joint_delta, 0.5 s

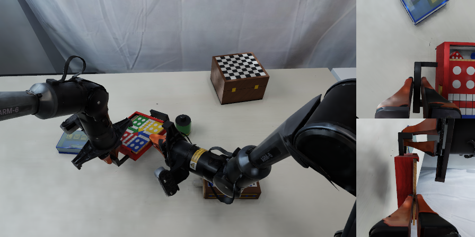R joints 47 107 -30 -3 -56 -88, 289 22 115, 63 72 -27, 18 21 96, 0. L joints -23 102 -62 2 55 -81, 274 145 76, 5 4 -100, 76 -66 1, 10. Camera -75 -37 592, 68 0 -73, -3 -100 -3

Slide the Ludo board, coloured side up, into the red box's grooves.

R500501503500496500500 L465487504503508458490
